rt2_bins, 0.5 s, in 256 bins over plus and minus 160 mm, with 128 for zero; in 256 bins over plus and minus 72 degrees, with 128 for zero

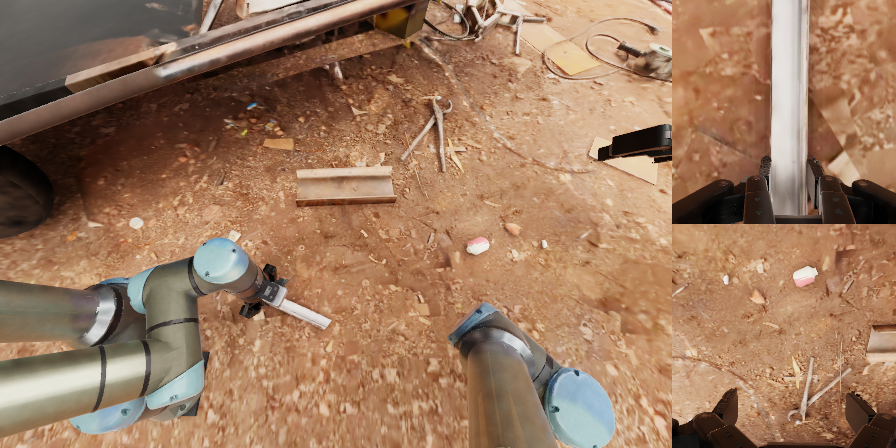R 371 -458 417, 46 1 -89, -1 100 1, 88. L 205 196 25, -2 -4 -100, -93 37 0, 31. Camera 70 4 759, 44 1 -90, 2 -100 0

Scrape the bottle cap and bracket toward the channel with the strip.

0 128 128 128 128 128 128 0 169 178 144 125 129 82 255
